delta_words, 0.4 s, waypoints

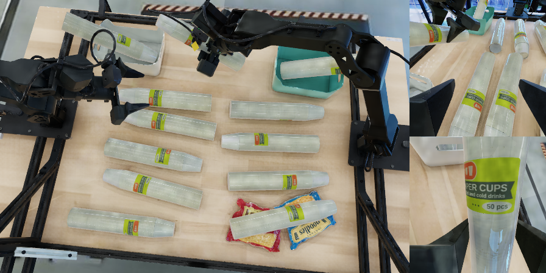R 23 784 527, -32 82 47, 40 -33 85, 49. L -151 745 366, 85 48 20, 21 4 -98, 80. Camera 891, 1 95 31, 100 -1 0

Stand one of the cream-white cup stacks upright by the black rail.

R left 39 up 24 away 44 tipaway 16 cw 12 tipleft 30 close 41 L right 29 down 39 near 33 tipaway 5 cw 9 tipleft 22
